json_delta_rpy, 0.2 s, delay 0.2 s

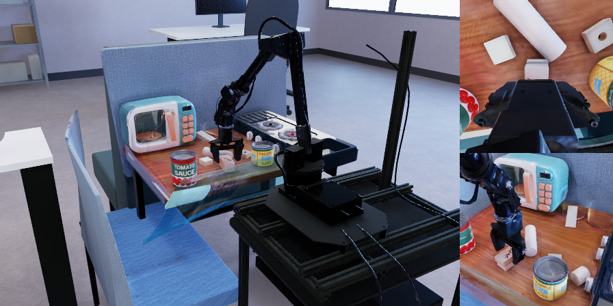R 265 57 34, 1 1 -100, -20 -98 -1, 49. Camera -681 590 503, 80 -46 -39, -50 -87 0

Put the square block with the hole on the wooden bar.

{"arm": {"position": {"x": -1.2, "y": -2.6, "z": -0.8}, "rotation": {"roll": -0.2, "pitch": 0.5, "yaw": 7.2}, "grip": 1.00}}
